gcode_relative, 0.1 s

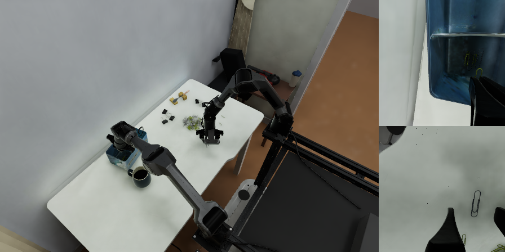R 282 -128 36, -4 -2 -100, 83 55 -4, 57. L 583 231 116, 28 -2 -96, -94 -20 -27, 5. Camera -98 575 1120, 38 -51 -77, -80 -60 0

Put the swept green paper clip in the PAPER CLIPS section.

T1 G91 G1 X-0.6 Y0.0 Z0.0 A0.0 B0.0 C0.0 S57.6
T2 G91 G1 X-0.6 Y-0.3 Z-0.2 A0.1 B0.1 C-0.2 S0.0
